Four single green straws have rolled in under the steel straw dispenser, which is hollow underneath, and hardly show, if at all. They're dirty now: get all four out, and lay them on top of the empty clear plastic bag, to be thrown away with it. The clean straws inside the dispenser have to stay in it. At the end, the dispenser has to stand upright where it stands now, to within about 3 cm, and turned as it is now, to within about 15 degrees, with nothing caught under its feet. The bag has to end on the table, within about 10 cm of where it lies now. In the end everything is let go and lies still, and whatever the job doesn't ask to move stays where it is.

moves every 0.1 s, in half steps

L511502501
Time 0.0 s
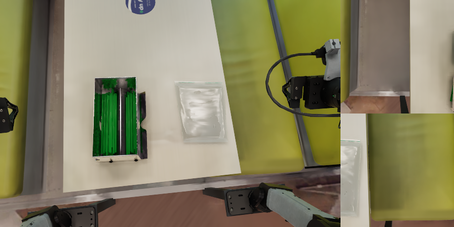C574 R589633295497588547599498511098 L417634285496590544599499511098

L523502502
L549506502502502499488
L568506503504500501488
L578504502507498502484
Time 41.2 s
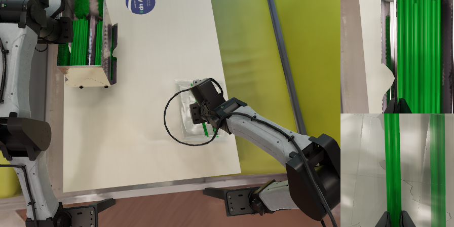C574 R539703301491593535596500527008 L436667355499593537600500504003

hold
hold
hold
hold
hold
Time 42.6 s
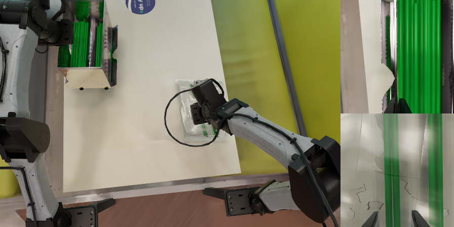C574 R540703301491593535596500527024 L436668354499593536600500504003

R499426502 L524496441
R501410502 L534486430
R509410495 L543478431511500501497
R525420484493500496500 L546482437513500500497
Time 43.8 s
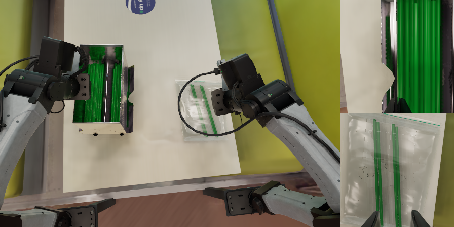C574 R549667298490593534596500526024 L453667312500593536600500502003

R510490485493498496500 L529518435502494501497
R504494491 L525526443501494502497
R501494496 L518532449501492504497
R499492498 L517538458501492504497
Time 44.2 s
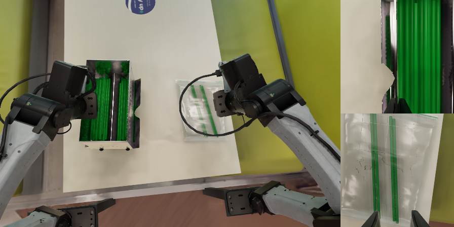C574 R550667297491594532596500527024 L458669300501593536600499501003

R498492501 L515542464501492504497
R498492501 L508534483502492506497
L505532490502492506497
L507532494504492505497
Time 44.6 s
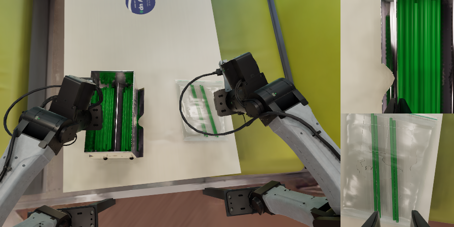C574 R550665297491594532596500527024 L460672295501593536600498502003

L503530495504494505497
L501534496502494506497
L500534500502494506497
L501534502502496506497
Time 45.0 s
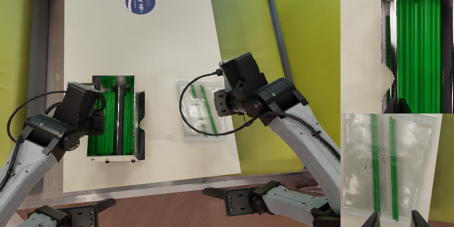C574 R550665296491594532596500527024 L461675292501593536600498502003

L499532504502496506497
L500532506504496505497
L498530509504496505497
L498530509504496505497
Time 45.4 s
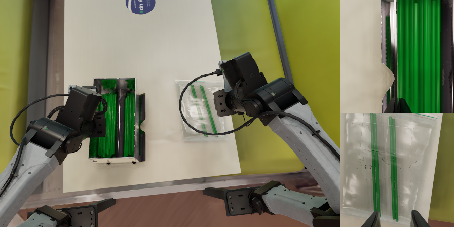C574 R550665296492594532596500527024 L461677291501593536600498503003

L498526509502496506497
L498522509502496506497
L498520509502496506497
L498520509502496506497
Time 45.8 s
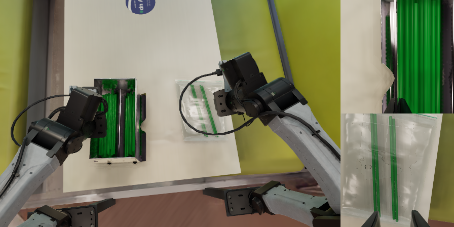C574 R550665296492594532596500527024 L462678292501593537600498503003

L496520507502496506497
L496520507500496508497
L496518507500498508497
L496516507500498506497
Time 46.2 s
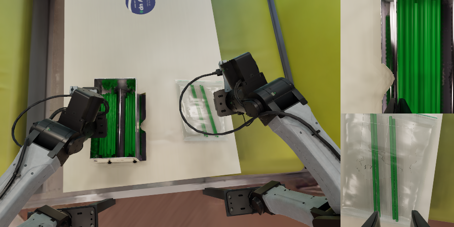C574 R550665296492594532596500527024 L462678292500593538600498503003

L496516507
L497516505
L497514503
L498508499
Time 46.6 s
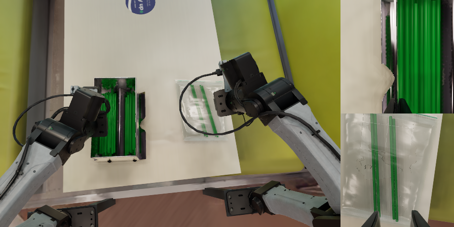C574 R550665296492594532596500527024 L461679293499592538600499504003

L498508499
L498508499
L498508499
L498506499
L497506497
L497504497
L497504497
L497504497
L497504497
L497504497
L497504497
L497504497
L497504497499500502532
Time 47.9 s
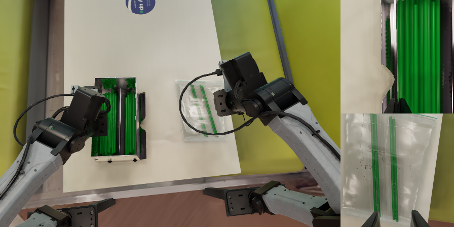C574 R550665297492594532596500527024 L462679293499592539600499504007

L497504497499500502532
L495506491495500504523
L489514476488502508500
L488516472488502508500
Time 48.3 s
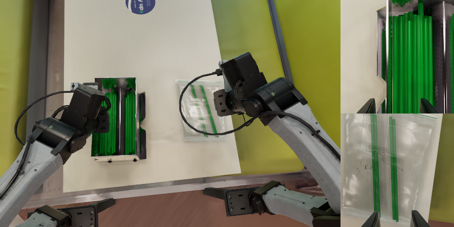C574 R550665297492594532596500527024 L463678296501590543600497505034

L488516474487502506500
L490506474489502505500
L493494475491502505500
L497468474497502503500
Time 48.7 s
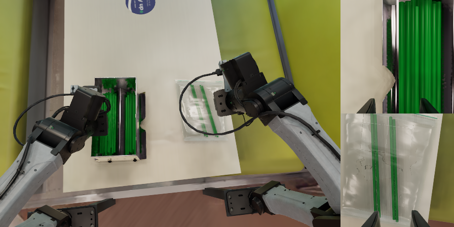C574 R550665297492594532596500527024 L461679293498592538600500505034

L500444473
L500424471504500501500
L498418465506500498500
L495420462
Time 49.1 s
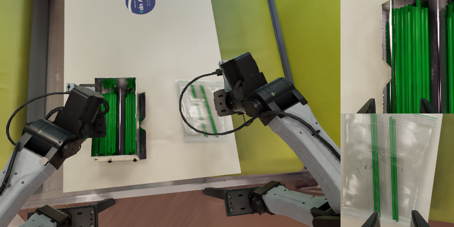C574 R550665297492594532596500527024 L462668290499591541600499503034

L492426459501498502500
L492428459501498502500
L492432459
L491446463
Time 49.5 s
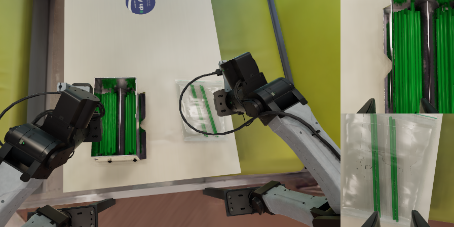C574 R550665297492594532596500527024 L463656287500590543600499503034

L491458469499498502500
L491480476
L491490482
L492494488
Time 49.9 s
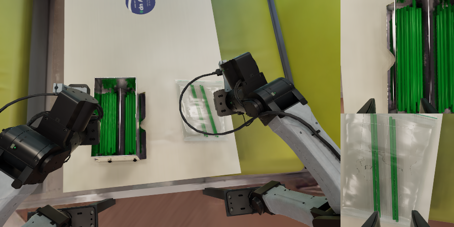C574 R550665297492594532596500527024 L462653284498591542600500503034

L495492491
L496492493
L496490495
L498492494
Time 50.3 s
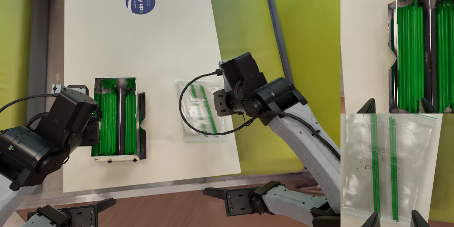C574 R550665297492594532596500527024 L462653284498591542600501504034

L499494496
hold
hold
hold
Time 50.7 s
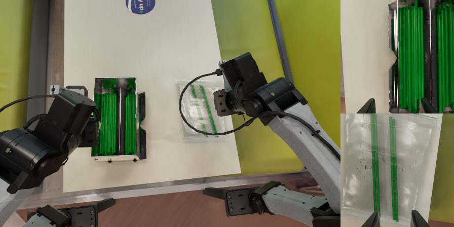C574 R550665297492594532596500527024 L461652283498591542600500504034

hold
hold
hold
hold
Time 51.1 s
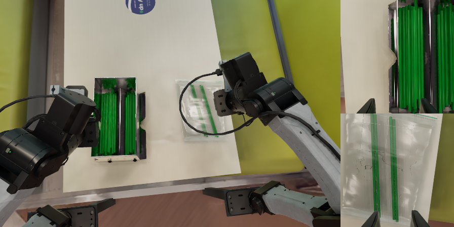C574 R550665297492594532596500527024 L462652283498591542600500504034

hold
hold
hold
hold
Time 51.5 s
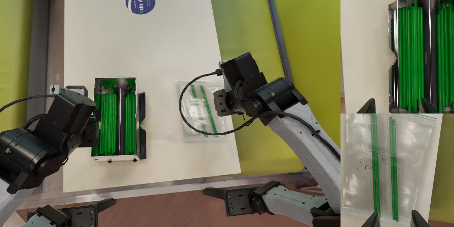C574 R550665297492594532596500527024 L462652283498591542600500504034

hold
hold
hold
hold
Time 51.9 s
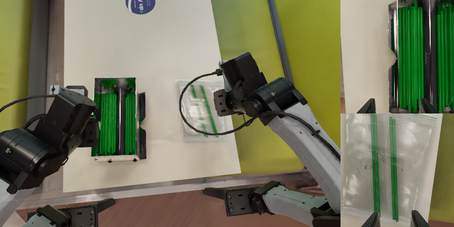C574 R550665297492594532596500527024 L462652283498591542600500504034

done
